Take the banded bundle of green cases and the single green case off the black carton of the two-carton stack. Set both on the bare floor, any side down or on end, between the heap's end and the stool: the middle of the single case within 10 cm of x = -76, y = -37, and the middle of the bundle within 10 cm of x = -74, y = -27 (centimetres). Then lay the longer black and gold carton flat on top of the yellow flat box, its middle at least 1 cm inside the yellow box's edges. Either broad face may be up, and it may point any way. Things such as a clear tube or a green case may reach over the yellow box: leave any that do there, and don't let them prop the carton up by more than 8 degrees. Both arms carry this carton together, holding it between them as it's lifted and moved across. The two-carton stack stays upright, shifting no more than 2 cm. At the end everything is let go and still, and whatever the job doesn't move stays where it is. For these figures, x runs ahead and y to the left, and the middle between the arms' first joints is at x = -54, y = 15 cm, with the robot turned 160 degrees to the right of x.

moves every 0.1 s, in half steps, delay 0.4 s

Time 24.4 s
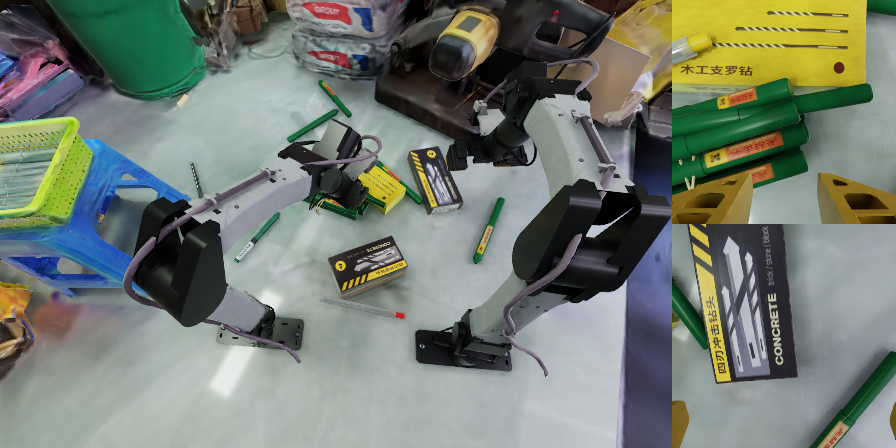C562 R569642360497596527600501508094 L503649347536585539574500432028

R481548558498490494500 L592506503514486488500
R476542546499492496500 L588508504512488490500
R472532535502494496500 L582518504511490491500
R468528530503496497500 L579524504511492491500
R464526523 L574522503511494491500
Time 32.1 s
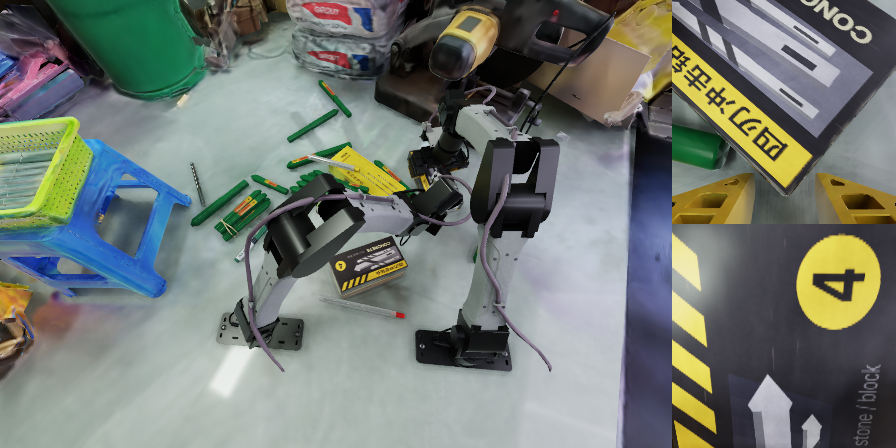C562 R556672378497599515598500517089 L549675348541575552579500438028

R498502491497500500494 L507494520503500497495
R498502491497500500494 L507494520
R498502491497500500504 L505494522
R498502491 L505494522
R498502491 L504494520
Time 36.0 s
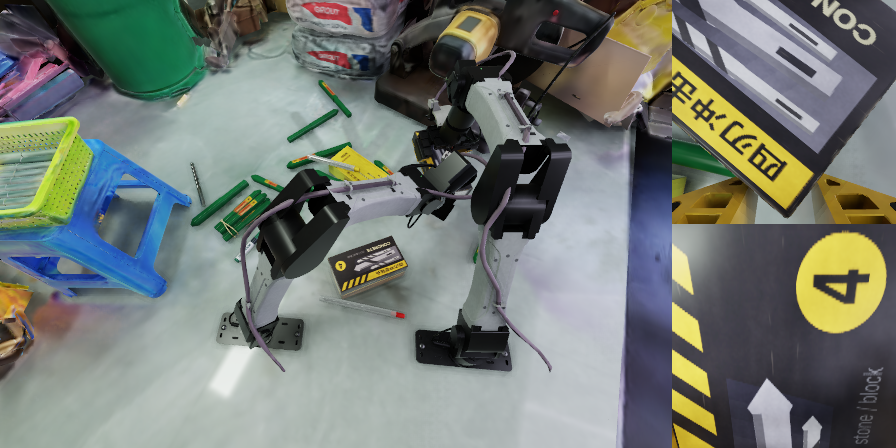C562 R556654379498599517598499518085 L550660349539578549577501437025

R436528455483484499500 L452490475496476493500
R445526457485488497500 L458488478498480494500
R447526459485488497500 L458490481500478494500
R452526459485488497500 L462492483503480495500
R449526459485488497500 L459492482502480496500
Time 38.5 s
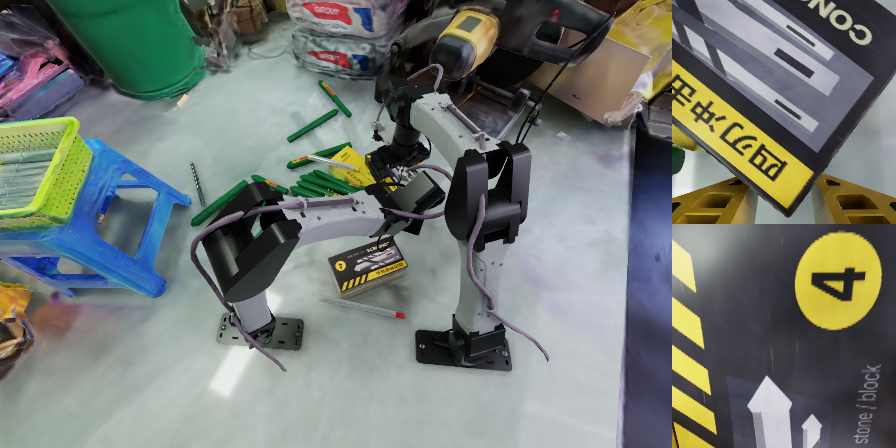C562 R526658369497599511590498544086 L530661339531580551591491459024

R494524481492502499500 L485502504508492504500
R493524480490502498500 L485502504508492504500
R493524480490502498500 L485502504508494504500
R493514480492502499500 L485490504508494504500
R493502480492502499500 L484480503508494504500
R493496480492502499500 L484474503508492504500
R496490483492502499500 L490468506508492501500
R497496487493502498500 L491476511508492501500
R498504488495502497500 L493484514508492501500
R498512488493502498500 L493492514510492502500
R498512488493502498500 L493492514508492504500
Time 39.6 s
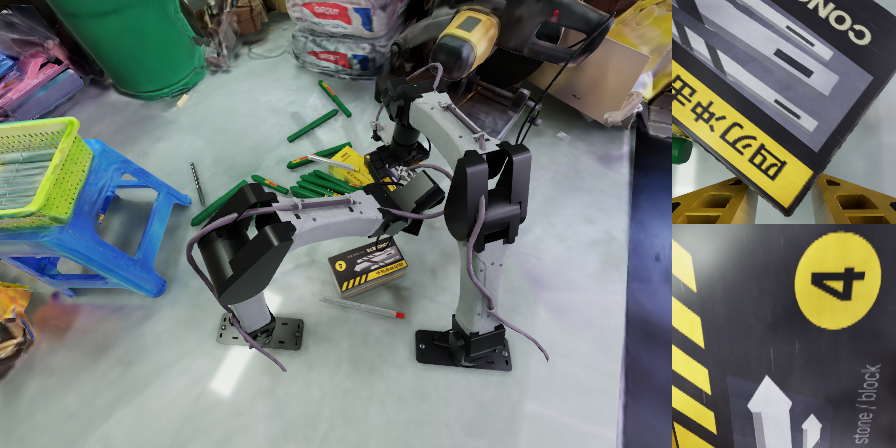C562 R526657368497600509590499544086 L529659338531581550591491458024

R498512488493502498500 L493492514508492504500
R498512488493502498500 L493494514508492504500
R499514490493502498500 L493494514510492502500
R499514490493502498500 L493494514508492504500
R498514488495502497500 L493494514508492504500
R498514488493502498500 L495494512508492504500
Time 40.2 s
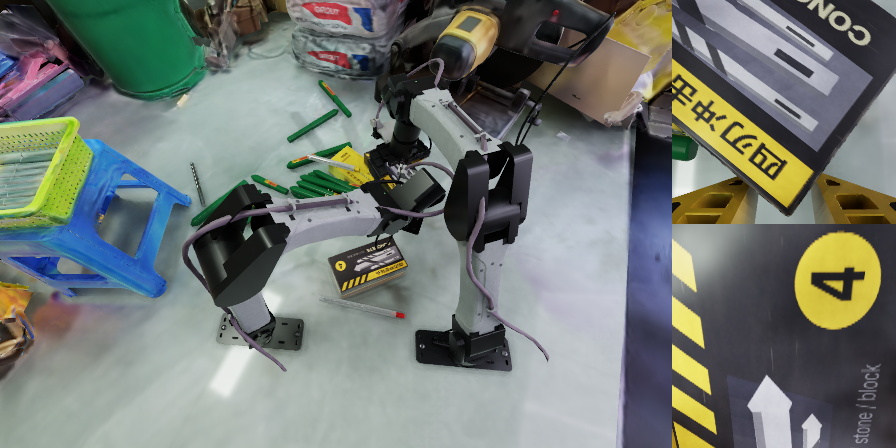C562 R525655368497600509590499544086 L529657338531580551590491458024

R500514487493502498500 L495494512508492504500
R500514487493502498500 L495494512510492502500
R500514487493502498500 L495494512510492502500
R500524487492502496500 L493504514507492505500
R500530487489502496500 L492512512505492506500
R500534487489502496500 L492514512505492506500
R500538487488502495500 L492520512505492509500
R501544486486502496500 L492526512503492510500
R501548486485502495500 L492530512503492510500
R500554484483502496500 L492534512502492512500
R500558484482502494500 L492540512503492513500
R500556484482502494500 L492538512503492513500
R500552484485502495500 L492534512503492513500
R500544484486502496500 L492530512503492510500
R501542486486502496500 L492528512503492510500
R500542484486502496500 L492528512503492510500
R500542484486502496500 L492528512503492510500
R500542484486502496500 L492530512503492510500
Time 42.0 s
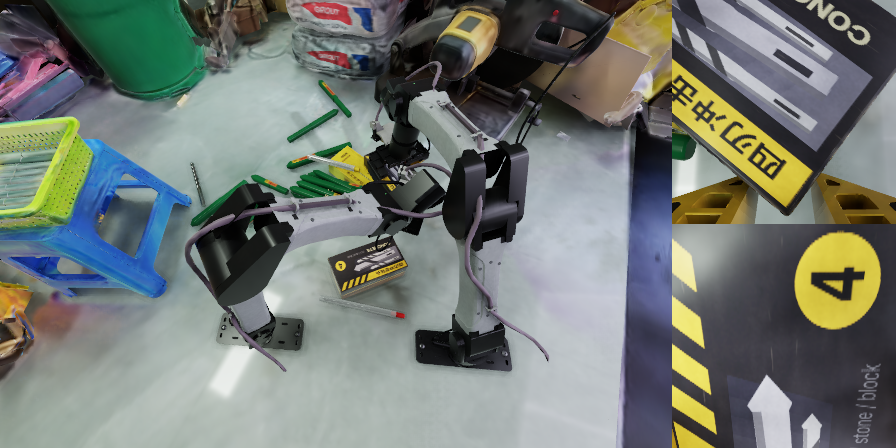C562 R525657367497600508590499544086 L528658337530581550591492458024

R500542484486502496500 L492528512503492510500
R500542484486502496500 L492528512503492510500
R500542484486502496500 L492528512503492510500
R500542484486502496500 L492528512503492510500
R500542484486502496500 L492528512503492510500
R500542484486502496500 L492528512503492510500
R500500500500500500500 L500500500500500500500
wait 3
R499506498 L500508500
R500512500497500500500 L500514500498500504500
R499512498 L497514500
R500514497 L498518501
R500518497496500498500 L497524500497500505500
R500522497493500498500 L497528500497500505500
R500526497493500498500 L497532500495500507500
R500524497493500498500 L497532500495500507500
R500524497493500498500 L497530500495500507500
R500524497493500498500 L497530500495500507500
R500524497493500498500 L497530500495500507500
R500524497493500498500 L497530500495500507500
R500524497493500498500 L497530500495500507500
R500524497493500498500 L497530500495500507500
R500524497493500498500 L497530500495500507500
R500524497493500498500 L497530500495500507500
R500524497493500498500 L497530500495500507500
R500524497493500498500 L497530500495500507500
R500524497493500498500 L497530500495500507500
R500526497493500498500 L497530500495500507500
R499512498496500498500 L498514501498500504500
R499498498499500498500 L500498503500500500500
R502496499499498498500 L504496505500498500500
R503498497497496500500 L507498505498496501500
R506502498501496502500 L510502505503494503500
R507504499503494503500 L512510505505494503500
R507512496504496505500 L511518507508494506500
R509520495 L511526507511496509500
R510528494 L511530504508496509500
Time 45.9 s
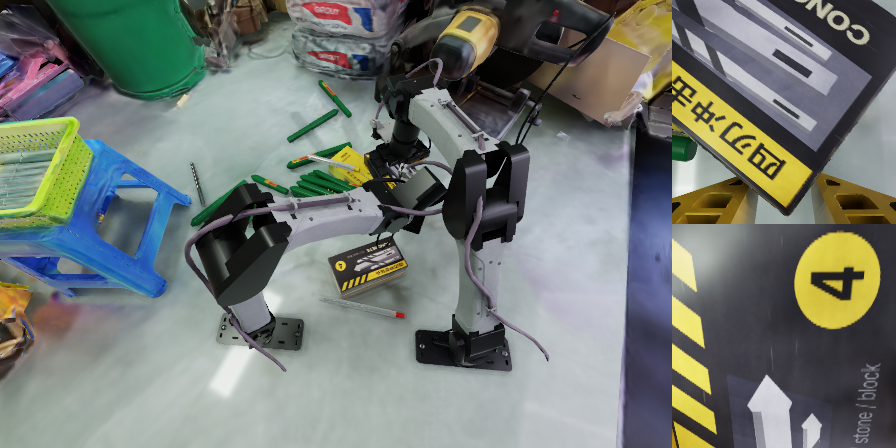C562 R526655368497600508590499544086 L529657338530581550591492459024

R511532491 L510530502505498509500
R511532491493502498500 L508528501504498507500
R511532491492502499500 L507528502504498507500
R512534492490502498500 L507530502504498507500
R512534492490502498500 L506530500504498507500
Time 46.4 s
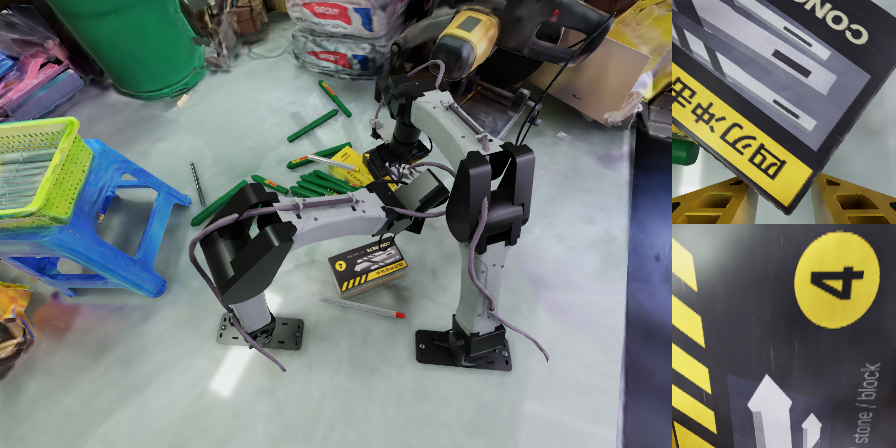C562 R525656368495599511588499547086 L529658338528581552591494460024

R511534491490502498500 L506530500502498509500
R509534492490502498500 L503530500502498509500
R509534492490502498500 L503530500502498509500
R509534492490502498500 L503530500502498509500
R509534492490502498500 L503530500502498509500
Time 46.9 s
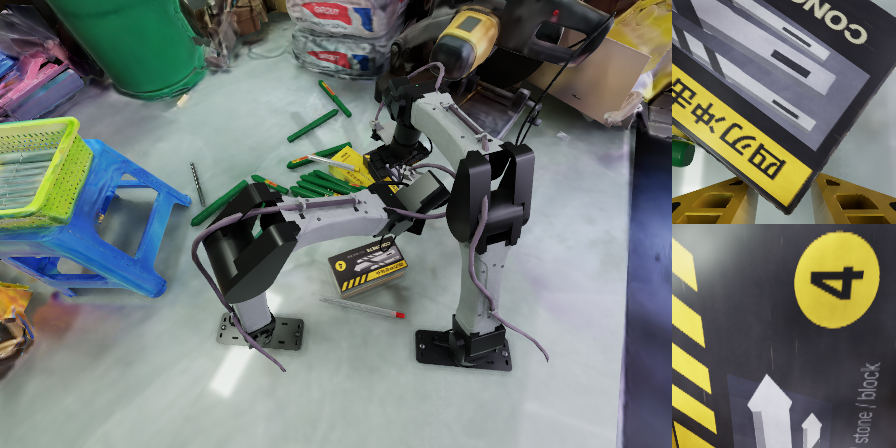C562 R525656368495599511588499547086 L529659338528580553591495460024

R509534492490502498500 L503530500502498509500
R509534492490502498500 L503530500502498509500
R509534492490502498500 L503530500502498509500
R509534492490502498500 L503530500502498509500
R509534492490502498500 L503530500502498509500
R509534492490502498500 L503530500502498509500
R509534492490502498500 L503530500502498509500
R509534492490502498500 L503530500502498509500
R508538491490502498500 L503534500501498510500
R508540491490502498500 L503538500501498510500
R508544491490502498500 L503542500501498510500
R508546488490502498500 L502546499499500511500
R508546485490502498500 L502548496498500513500
R508546485490502498500 L502546496498500513500
R508542485490502498500 L502542496499500511500
R508538485490502498500 L502538496498500510500
R508534485490502498500 L500536497499500508500
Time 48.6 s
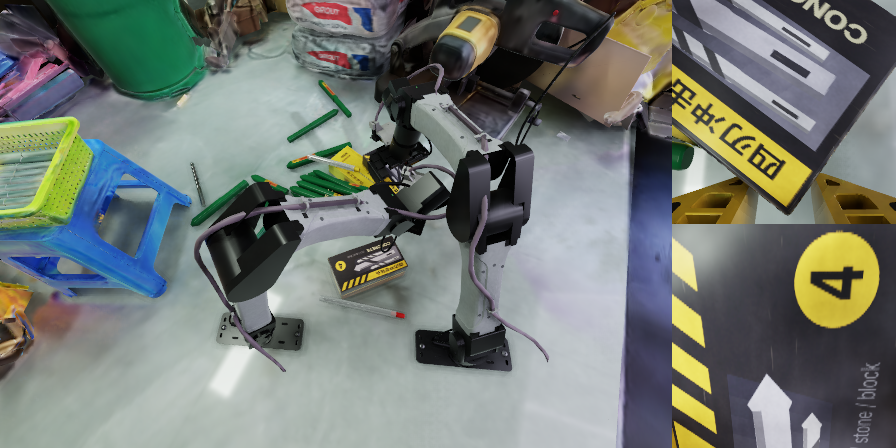C562 R525658368494599512588499548086 L529660339526581553592496461024

R508532485490502498500 L502534496499500508500
R508532485490502498500 L500534497499500508500
R508532485492502496500 L500534497499500508500
R508532485490502498500 L502534496499500508500
R508532485490502498500 L500534497499500508500
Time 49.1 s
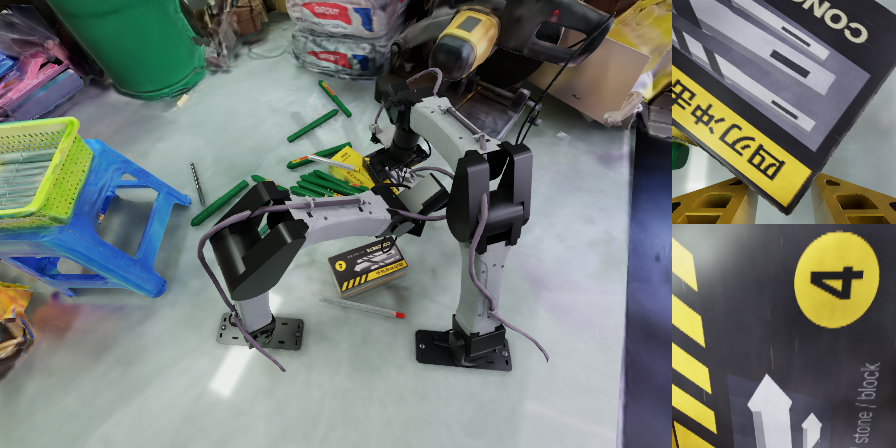C562 R525659368494599512588499548086 L529661339525581552592497460024

R508530485492502496500 L500534497499500508500
R508530485492502496500 L500534497499500508500
R508530485490502498500 L500534497499498508500
R508530485492502496500 L500532497499498508500
R507530486492502496500 L500532497499500508500
R508530485490502498500 L500532497499500508500
R508530485490502498500 L500532497499500508500
R507530486492502496500 L500532497499498508500
R508530485492502496500 L500532497499498508500
R508530485492502496500 L500532497499500508500
R505518493496502498500 L500518500501500504500
R500504500500500500500 L501504502500500500500
R500506500499500498514 L500504500500498500518
R500506500499500498508 L500506500500498500518
R500506500500500500505 L502508496498500501509
R498504507 L501518486494504502500
R498504507 L503520482494504502500
R501504507 L503522479493506504500
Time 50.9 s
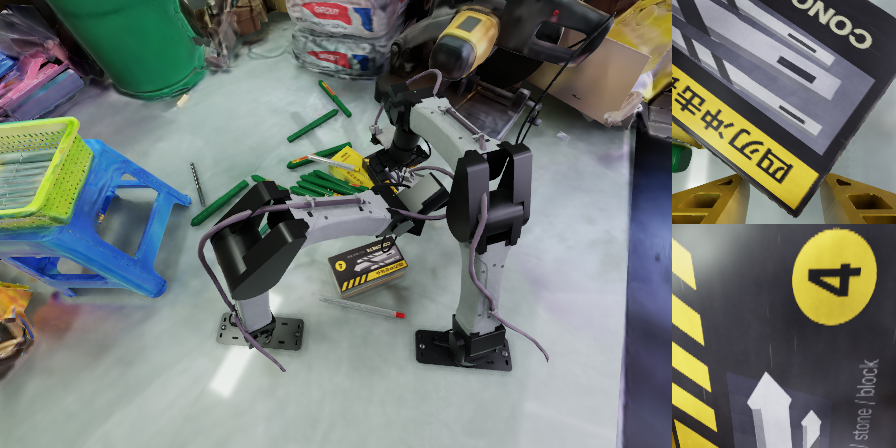C562 R525660368495599510588500548091 L529661340525581554592497462037

R501490504506500500500 L498510470493506504500
R500474506508500501500 L495496463493506504500
R502448506515500503500 L488476449494506502500
R504426507523500502500 L486462441493504501500
R507402505528500505500 L486460431491506502500
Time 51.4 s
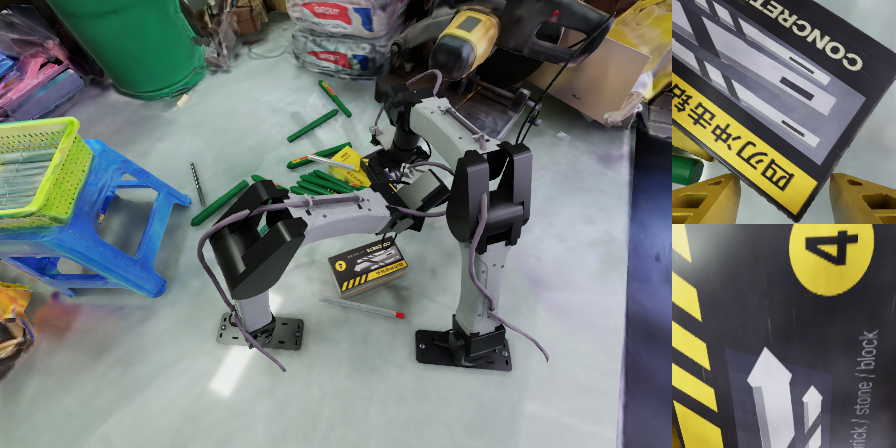C562 R525660367494599510588501548093 L529660341525579556593497463042

R510394502529502504500 L490462427490508503500
R513432502521502500500 L499484443491508502500
R514472504510502497500 L506504458491506502500
R514502507503502495500 L506526466490506506500
R513512510500502494500 L504532468488508508500
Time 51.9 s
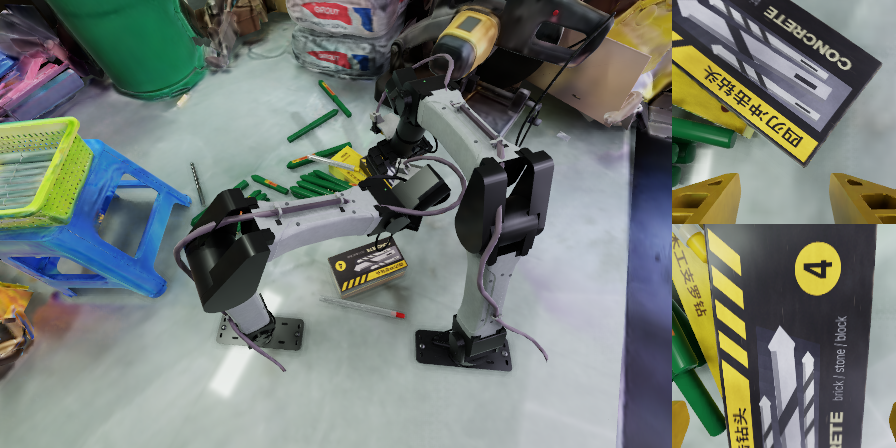C562 R524646367489597521588499548093 L524649336524579557593498464042

R512512508500502494500 L507532468490508506500
R512512508500502494500 L507532468490508506500
R512512508500502494500 L505532472490508506500
R512512508 L502530480490506506500
R511512504 L500528487491504505500
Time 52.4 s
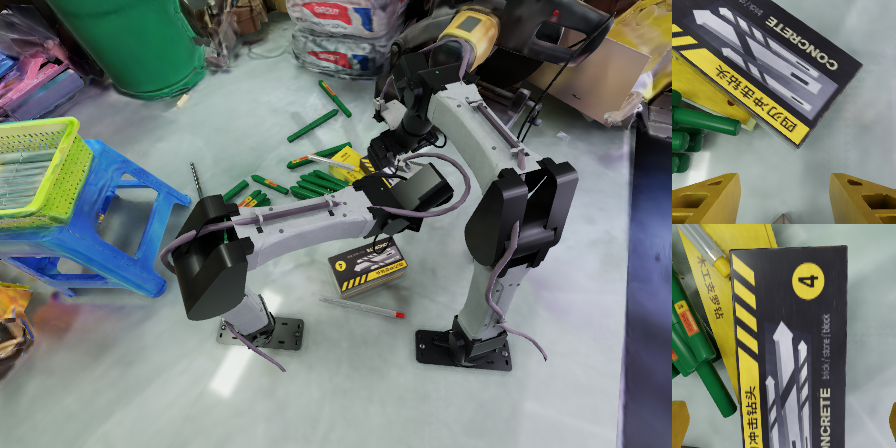C562 R524639367487595528588498548093 L524644334525578558593496465042

R507512502 L498524491494502505500
R506512500 L498520494495502504500
R503510500 L496516495
R501508502 L495512497
R500506500 L494510500
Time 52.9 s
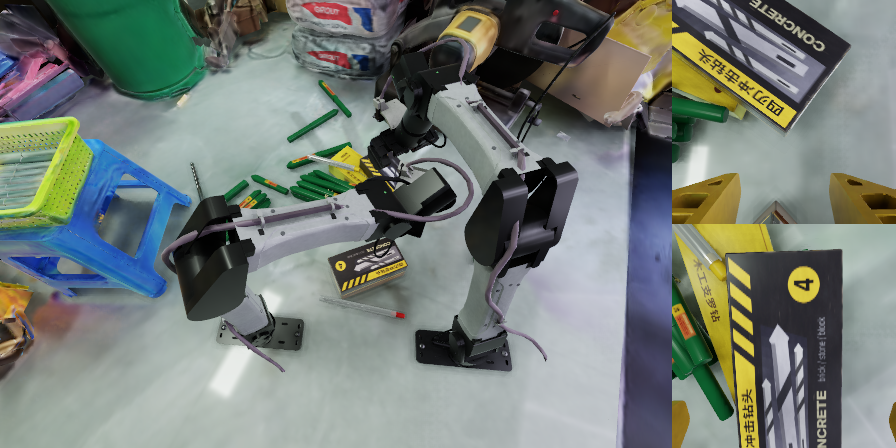C562 R524639367489595529588496548093 L525646331526580554592496462042

R500506500 L497506500
R500504500
hold
hold
hold
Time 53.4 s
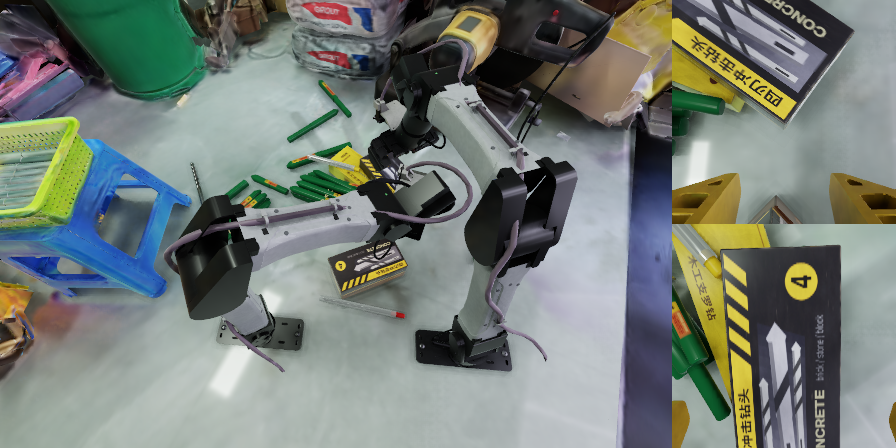C562 R524640367489595528588496547093 L525648330525581553592496461042

hold
hold
hold
hold
hold
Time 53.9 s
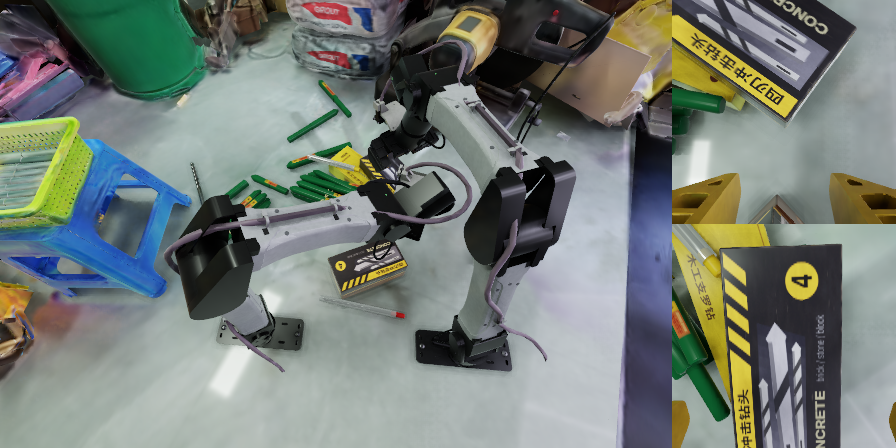C562 R524640367489595528588496548093 L525648330525581553592497461042

hold
hold
hold
hold
hold
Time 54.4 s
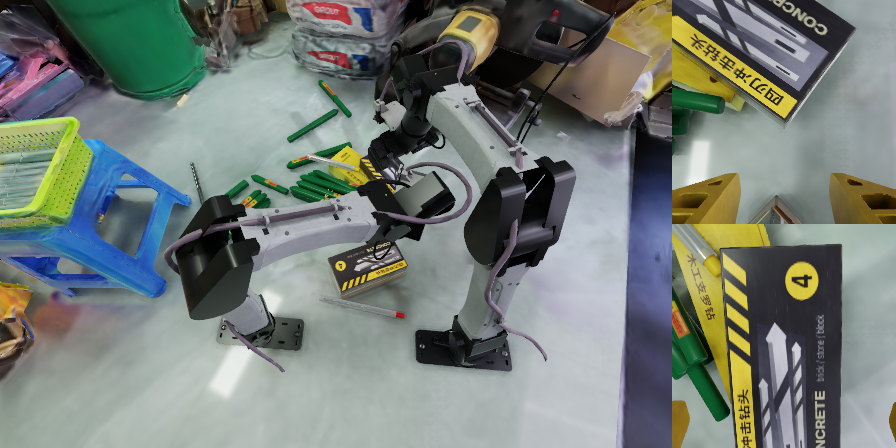C562 R524640367489595528588496548093 L525648330525581553592496461042

hold
hold
hold
hold
hold
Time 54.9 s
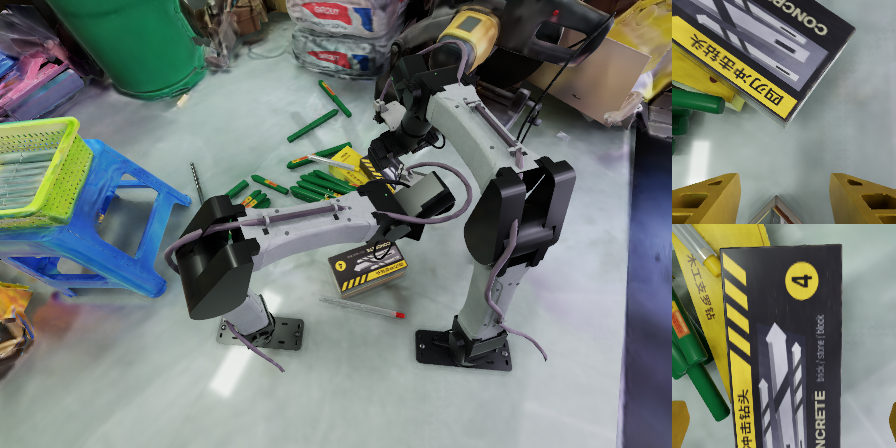C562 R524640367489595528588496548093 L525648330525581553592496461042

done
